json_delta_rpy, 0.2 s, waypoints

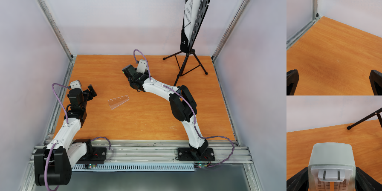R 476 -8 167, 86 -27 -43, -28 -96 5, 54. L 330 344 172, 90 20 -38, 29 -93 21, 92. Camera -172 6 942, 51 -1 -86, 0 -100 1

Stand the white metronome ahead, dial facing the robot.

{"right": {"position": {"x": -4.8, "y": -3.3, "z": 26.3}, "rotation": {"roll": 0.8, "pitch": -2.8, "yaw": -1.1}, "grip": 0.14}, "left": {"position": {"x": 0.1, "y": 0.1, "z": 0.2}}}
